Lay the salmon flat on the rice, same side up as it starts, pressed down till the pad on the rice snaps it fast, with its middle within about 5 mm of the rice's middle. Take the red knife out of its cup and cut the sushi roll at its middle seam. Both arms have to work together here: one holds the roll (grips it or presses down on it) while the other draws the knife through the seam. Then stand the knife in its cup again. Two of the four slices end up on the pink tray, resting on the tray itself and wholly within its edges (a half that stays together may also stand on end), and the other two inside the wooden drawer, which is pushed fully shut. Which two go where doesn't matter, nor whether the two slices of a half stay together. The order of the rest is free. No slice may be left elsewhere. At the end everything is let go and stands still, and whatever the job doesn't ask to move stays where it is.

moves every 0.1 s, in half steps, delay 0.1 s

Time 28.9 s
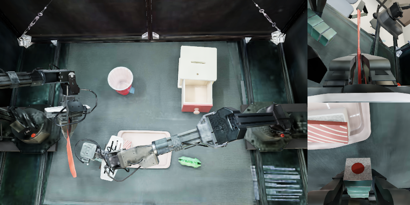C572 R448746278453588510484503401037 L418728294493547412584550520004

R490524488495478504490 L518536458473524435496
R495534504496494501490 L533534466477512436496
R497538511 L543530471481504435496
R497538511 L551524484487498460496
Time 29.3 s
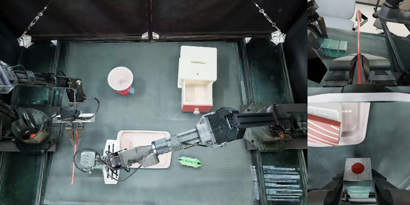C572 R447751274451587502500502400037 L424735289500537407600508503004

R496536508 L556518493494498487496
R497528509 L560512498
R497514509 L563510501
R499504509 L540504500
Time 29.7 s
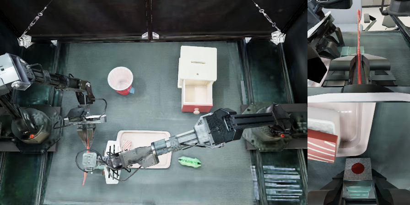C572 R447756274450587501501502400037 L435739289505533406600496504004

R499504509 L514500498
R499506511 L501496496
R499504509 L496498495
R499504511 L494496495
